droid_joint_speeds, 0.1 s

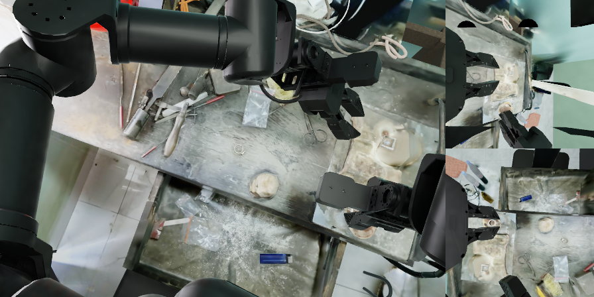R joints -108 -45 126 -134 -62 60 18, 315 -167 84, 0 0 -100, 99 16 0, 21. L joints 100 150 84 -90 62 32 -21, 475 -95 116, 12 -66 -74, -99 -16 -1, 37. Camera 158 56 828, 21 10 -97, 43 -90 0

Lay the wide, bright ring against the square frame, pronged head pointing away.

[-0.01, 0.06, 0.03, 0.23, 0.16, -0.14, 0.25, 0.87, -0.06, -0.55, -0.02, -0.49, 0.04, 0.05, 0.08, 0.65]
